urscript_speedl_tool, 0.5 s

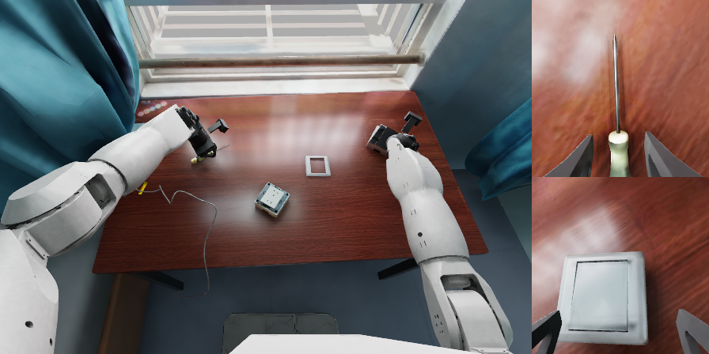R 441 754 557, 29 70 65, 84 14 -52, 89. L -206 804 546, 22 97 12, 50 0 -86, 39. Base. Head 0 61. Camera 824, 0 88 48, 100 0 0

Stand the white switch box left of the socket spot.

speedl(in_tool([0.000, 0.000, 0.000, 0.00, 0.00, 0.00]), a=5) # right
rq_move(1) # right
speedl(in_tool([0.010, 0.019, -0.022, -0.03, -0.01, 0.02]), a=5) # left
rq_move(143) # left
set_base([0.000, 0.000, 0.000])
set_head([0.00, 0.00])
